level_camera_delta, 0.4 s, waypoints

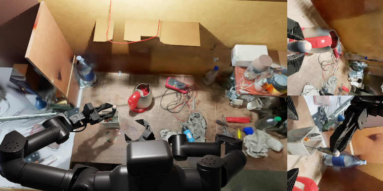R -80 1217 259, -75 34 57, 61 2 79, 95. L -168 1200 358, 74 50 46, 54 -3 -84, 27. Camera 1462, 1 94 35, 100 -1 0

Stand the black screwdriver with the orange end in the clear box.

R500499500500499500500 L500530495499500501473
